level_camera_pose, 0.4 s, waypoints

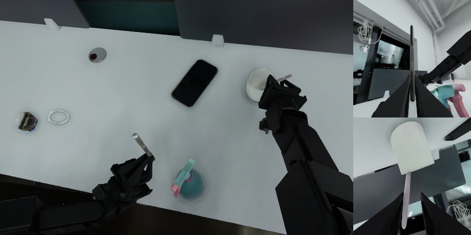R 191 702 393, 2 33 94, -93 -33 13, 35. L -142 629 167, 60 -64 47, 61 -1 -79, 9. Camera 830, -11 92 39, 99 12 0
R548676348502533594407467513035 L464657292560436547561499421009

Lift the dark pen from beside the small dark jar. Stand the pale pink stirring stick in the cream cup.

R548674346501533595407467513036 L464657292560436547561499421000
